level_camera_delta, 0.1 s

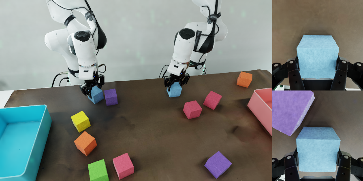R -225 683 677, 0 100 -1, -69 -1 -73, 61. L 219 688 721, -1 100 1, -98 -1 -21, 61. Camera 728, 0 70 72, 100 0 0

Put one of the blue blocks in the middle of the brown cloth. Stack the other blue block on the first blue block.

R504505497501501500460 L504499497499500499460
